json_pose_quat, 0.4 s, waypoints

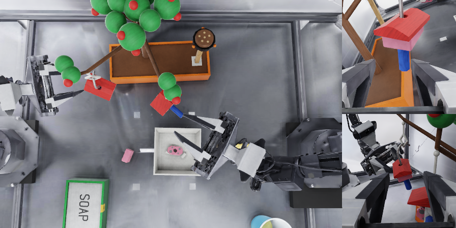R 55 -44 261, 46 87 18, 88 -48 5, 37. L 173 220 172, 13 -99 -7, -91 -10 -40, 39. Camera -6 -5 883, 14 -2 -99, 0 -100 2
{"right": {"position": [0.055, -0.044, 0.261], "rotation": [0.379, -0.539, -0.343, -0.669], "gripper": 0.037}, "left": {"position": [0.173, 0.220, 0.172], "rotation": [0.336, 0.439, -0.583, 0.595], "gripper": 0.039}}

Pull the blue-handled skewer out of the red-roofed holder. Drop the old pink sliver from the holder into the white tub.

{"right": {"rotation": [0.379, -0.539, -0.342, -0.670], "gripper": 0.036}, "left": {"position": [0.131, 0.225, 0.233], "rotation": [0.299, 0.398, -0.523, 0.692], "gripper": 0.040}}
